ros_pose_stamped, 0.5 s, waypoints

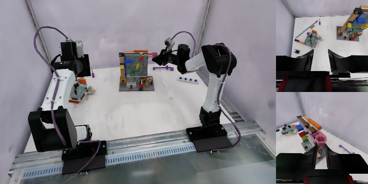R 461 -141 215, 74 67 1, 67 -74 1, 25. L 287 290 268, 90 -5 -44, -5 -100 0, 54. Camera -472 137 727, 76 -14 -63, -17 -98 0
right_pose: {position: {x: 0.4614, y: -0.1408, z: 0.2149}, orientation: {x: -0.653, y: -0.257, z: -0.665, w: 0.254}}
right_gripper: {position: 0.0254}
left_pose: {position: {x: 0.2873, y: 0.2902, z: 0.2681}, orientation: {x: 0.849, y: -0.021, z: 0.528, w: 0.015}}
left_gripper: {position: 0.0538}

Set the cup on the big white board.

right_pose: {position: {x: 0.4636, y: -0.1320, z: 0.2129}, orientation: {x: -0.655, y: -0.256, z: -0.665, w: 0.252}}
right_gripper: {position: 0.0000}
left_gripper: {position: 0.0542}
